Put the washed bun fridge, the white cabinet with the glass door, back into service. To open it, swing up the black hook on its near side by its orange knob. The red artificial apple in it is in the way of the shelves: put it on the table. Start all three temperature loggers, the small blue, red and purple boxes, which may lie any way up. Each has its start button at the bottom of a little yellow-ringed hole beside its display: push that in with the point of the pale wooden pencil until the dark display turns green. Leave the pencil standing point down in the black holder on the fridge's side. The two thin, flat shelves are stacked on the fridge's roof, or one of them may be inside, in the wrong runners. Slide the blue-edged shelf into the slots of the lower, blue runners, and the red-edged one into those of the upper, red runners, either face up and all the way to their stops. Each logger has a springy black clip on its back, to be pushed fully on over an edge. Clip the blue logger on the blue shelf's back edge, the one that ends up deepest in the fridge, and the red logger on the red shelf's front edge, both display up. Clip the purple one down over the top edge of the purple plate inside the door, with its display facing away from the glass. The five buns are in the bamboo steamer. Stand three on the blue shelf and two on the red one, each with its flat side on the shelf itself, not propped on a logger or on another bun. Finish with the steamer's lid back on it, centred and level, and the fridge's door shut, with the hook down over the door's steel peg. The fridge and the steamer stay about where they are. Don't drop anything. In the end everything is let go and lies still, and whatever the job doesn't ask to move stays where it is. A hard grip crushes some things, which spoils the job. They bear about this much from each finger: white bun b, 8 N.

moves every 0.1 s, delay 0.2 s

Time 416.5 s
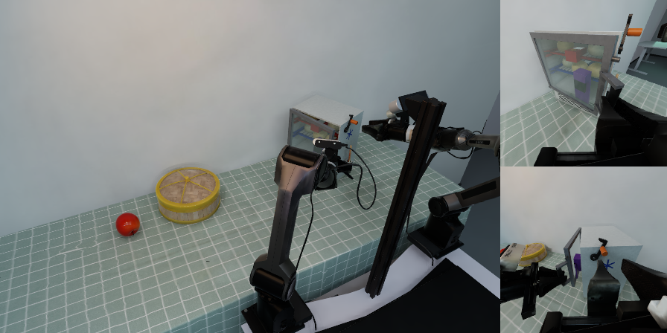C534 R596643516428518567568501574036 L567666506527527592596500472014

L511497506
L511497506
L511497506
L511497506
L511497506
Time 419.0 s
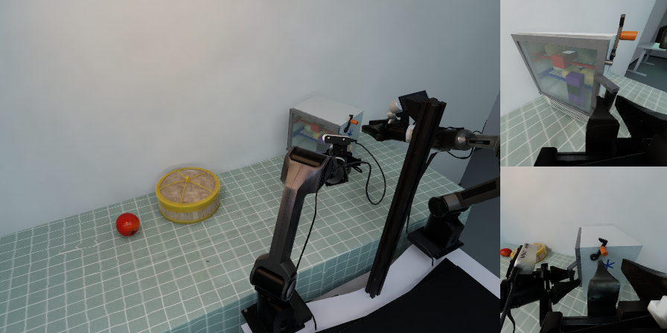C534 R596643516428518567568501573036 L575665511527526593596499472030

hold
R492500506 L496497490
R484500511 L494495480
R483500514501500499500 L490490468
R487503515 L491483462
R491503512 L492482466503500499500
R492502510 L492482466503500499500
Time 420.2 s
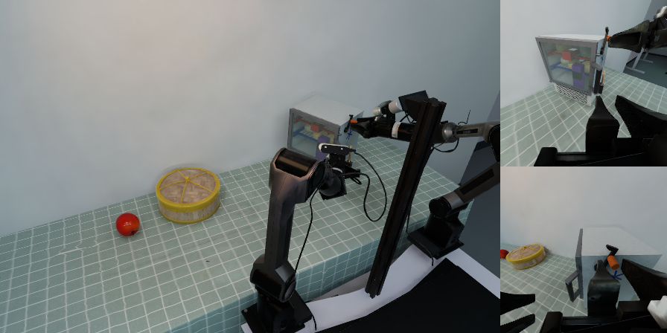C534 R587644523427519566567500574036 L567661489527528592596499472030

L501493498
L501493498
L501493498
R501500500500500500495 L501494499
R501500500500500500495 L501497500
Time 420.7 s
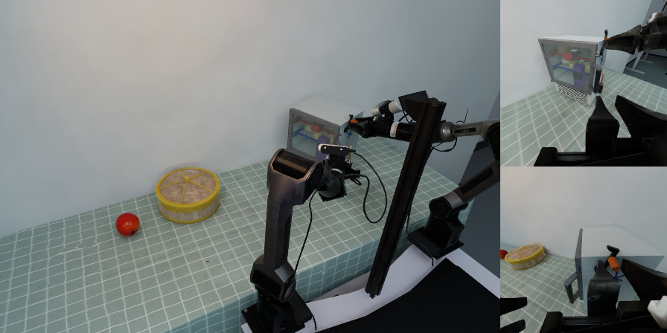C534 R586644523427519566567500574036 L567660488527527592596499472030

R501500500500501500492
R500500500500500500492
R501500500500500500492
R500500500500500500492
R499500499500500500492
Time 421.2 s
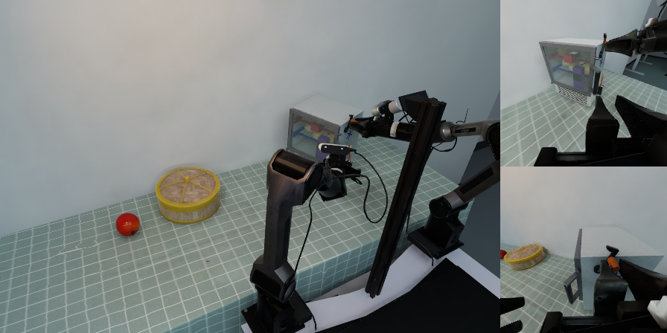C534 R586644524428519566567500574023 L568659488527526593596499472030

R499500499501500500492
R500500500500500500493
R500500499500500500494
R500500499500500500495
R500500499500500500495
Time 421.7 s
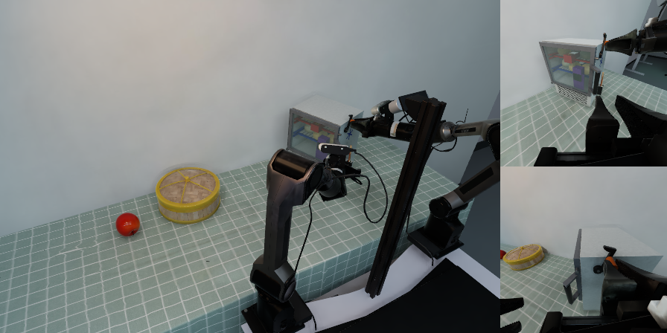C534 R586644524428519567568500574013 L567659488527526593596499472030

R500500499500500500495
R495498494500500500506
R490496488
R486498484
R485501483
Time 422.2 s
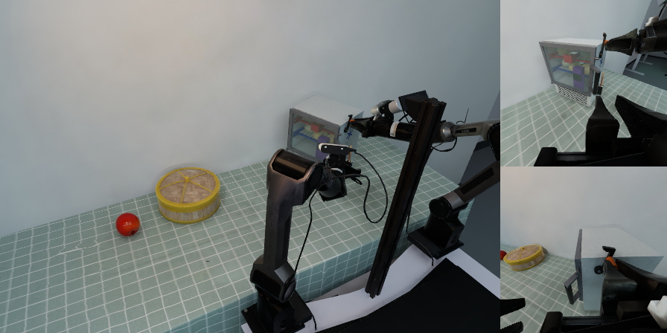C534 R585643522428518567568500573013 L567659488527526593596499472030

R486506484
R487509486
R492507490
R494508493
R495509494
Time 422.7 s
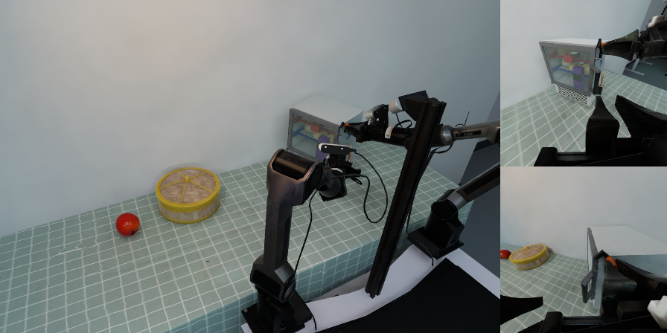C534 R579645516428520567568500573013 L567659488527526593596499472030

R495510494
R496508495
R497507496
R498508497
R498508497
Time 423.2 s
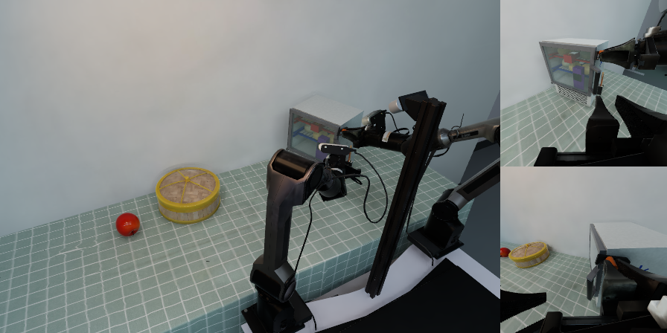C534 R578649515428520567568500573013 L567659488527526593596499472030

R499506497
R499506497
R499507497
R499507497
R499506497
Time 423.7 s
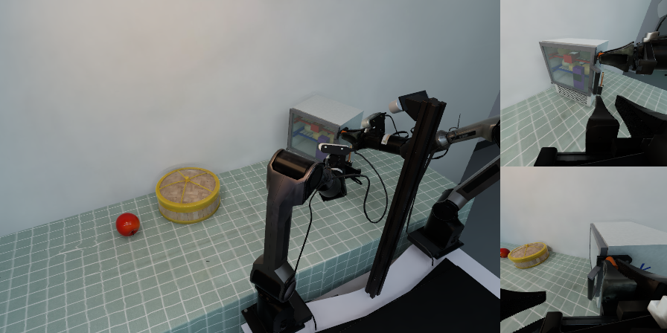C534 R578650515428518567569500573013 L567659488527526593596499472030

R499506497
R499506497
R499507497499498499517
R499506497499498499517
R499504499499499499510
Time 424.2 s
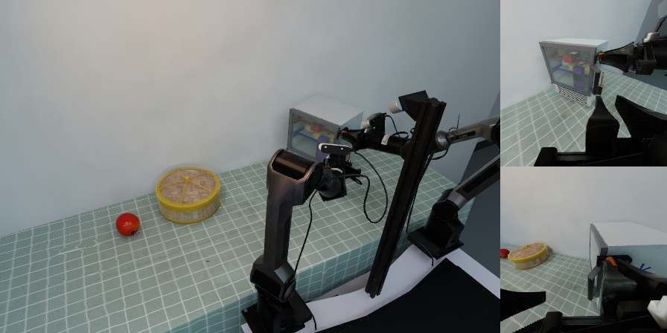C534 R578651514428518567568500573019 L567659488527526593596499472030

hold
R501498502
R501498502
R500498502
R500498502
R500498501
R500498501
R500498501
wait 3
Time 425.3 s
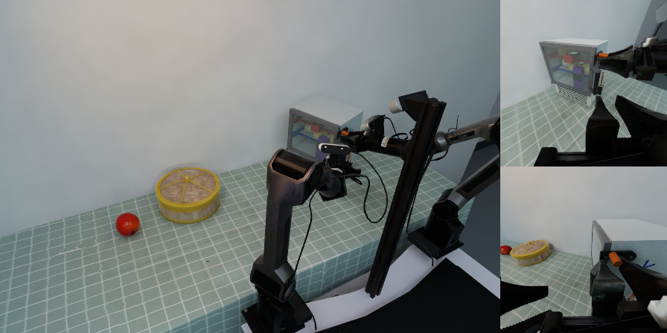C534 R577652513427519566567500574029 L567659488527526593596499472030

hold
R508498493
R514497487
R514498487
R514500487
R513501487
R513501487
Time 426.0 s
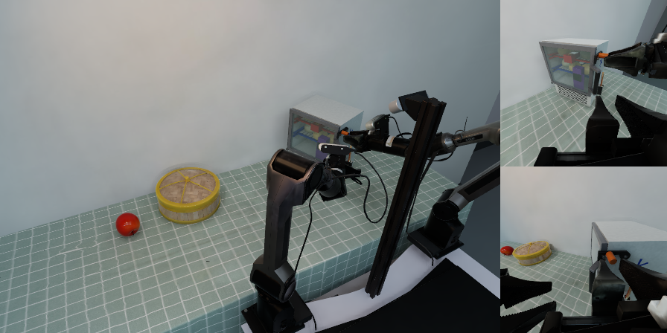C534 R581650511427518566567500574029 L567659488527526593596499472030

R512502488
R510502490
R509503491
R509503491
R509503491
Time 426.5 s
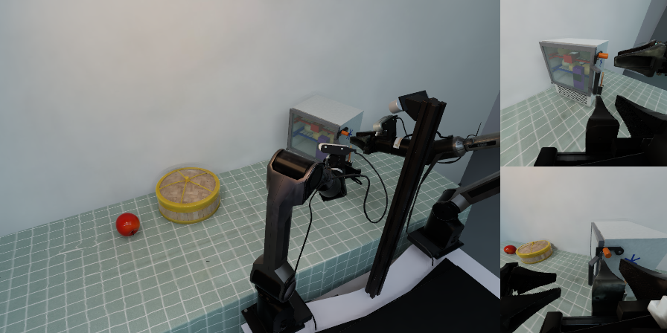C534 R585649507427518566567500574029 L567659488527526593596499472030

R508503492
R505503495
R503503496
R502504497
R502503497
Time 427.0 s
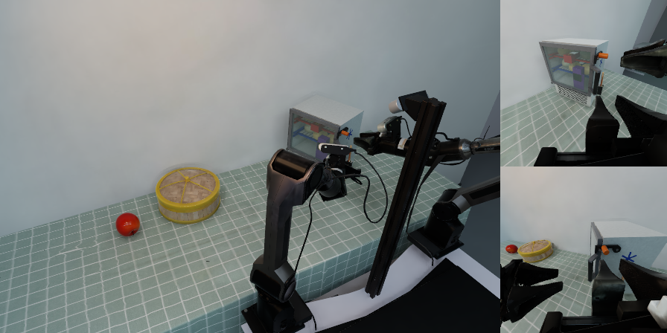C534 R586649505427518566567500574029 L568659488527526593596499472030

R502503498
R503503498
R502503498
R501502498
hold
hold
